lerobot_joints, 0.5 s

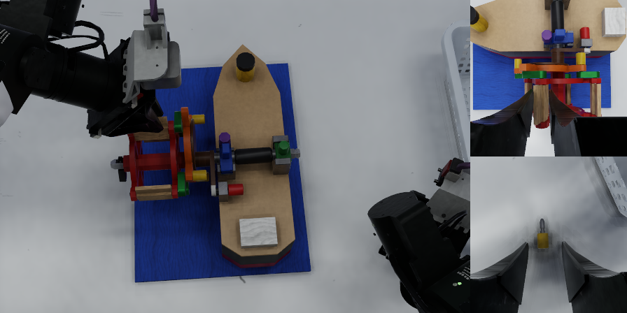R joints 33 62 22 -22 36 47, 219 -257 26, 64 -28 -71, -40 -92 0, 40. L joints -17 95 84 -55 46 58, 320 100 190, 6 -78 -63, -100 -8 0, 16. Camera 4 4 860, 37 0 -93, 2 -100 1
{"right_j1.pos": 32.9, "right_j2.pos": 61.9, "right_j3.pos": 22.4, "right_j4.pos": -21.9, "right_j5.pos": 35.9, "right_j6.pos": 47.1, "right_grip.pos": 47, "left_j1.pos": -17.1, "left_j2.pos": 95.0, "left_j3.pos": 84.1, "left_j4.pos": -54.5, "left_j5.pos": 46.2, "left_j6.pos": 58.0, "left_grip.pos": 20}

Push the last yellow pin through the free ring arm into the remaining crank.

{"right_j1.pos": 32.4, "right_j2.pos": 62.3, "right_j3.pos": 21.5, "right_j4.pos": -19.3, "right_j5.pos": 35.0, "right_j6.pos": 45.2, "right_grip.pos": 48, "left_j1.pos": -16.9, "left_j2.pos": 95.5, "left_j3.pos": 83.7, "left_j4.pos": -54.0, "left_j5.pos": 46.6, "left_j6.pos": 57.9, "left_grip.pos": 19}
